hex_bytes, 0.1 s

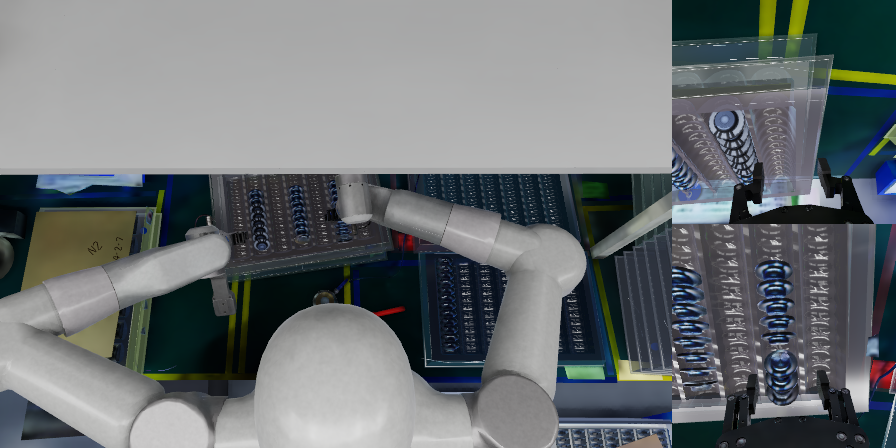R 12 1102 410, -5 97 22, 99 2 15, 56. L -254 1097 357, -6 91 40, -99 0 -15, 52. Camera 1222, -1 94 33, 100 1 0

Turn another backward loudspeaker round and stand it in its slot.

7FF7F480A7E87ED7F736F7FB802800800800800432
